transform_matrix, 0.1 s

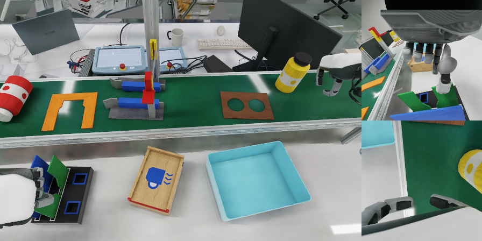R 657 -521 319, 0 0 -100, 100 3 0, 23, tips -26 100 206, -24 141 209, -33 93 138, -54 91 136, -77 93 132. L 347 386 204, 27 9 -96, 1 -100 -9, 41, tips 5 99 200, 7 159 202, 21 107 130, 41 110 127, 63 116 119. Camera 182 11 825, 56 -6 -83, -4 -100 5
right matrix: -0.030 1.000 0.002 0.657 1.000 0.030 0.000 -0.521 0.000 0.002 -1.000 0.319; gripper: 0.023; thumb: -0.026 0.100 0.206; index: -0.024 0.141 0.209; middle: -0.033 0.093 0.138; ring: -0.054 0.091 0.136; little: -0.077 0.093 0.132
left matrix: 0.963 0.011 0.269 0.347 -0.015 -0.996 0.093 0.386 0.269 -0.094 -0.959 0.204; gripper: 0.041; thumb: 0.005 0.099 0.200; index: 0.007 0.159 0.202; middle: 0.021 0.107 0.130; ring: 0.041 0.110 0.127; little: 0.063 0.116 0.119

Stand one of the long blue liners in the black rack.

right gripper: 0.028; index: -0.024 0.140 0.209
left matrix: 0.962 0.015 0.271 0.348 -0.011 -0.996 0.094 0.384 0.272 -0.093 -0.958 0.204; gripper: 0.049; index: 0.007 0.159 0.201
